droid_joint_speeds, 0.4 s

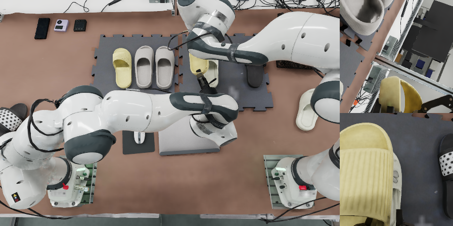R joints 37 27 10 -87 -27 107 57, 543 -128 257, 19 -31 -93, -7 -95 30, 26. L joints -63 47 -17 -84 91 91 117, 425 -93 224, 95 23 -22, 11 41 91, 9. Camera -44 24 1036, 32 2 -95, 0 -100 -2

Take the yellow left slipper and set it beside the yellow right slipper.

[0.00, 0.01, 0.00, 0.02, 0.00, -0.01, -0.01, 0.70, 0.00, 0.00, 0.00, 0.00, 0.00, 0.00, 0.00, 1.00]
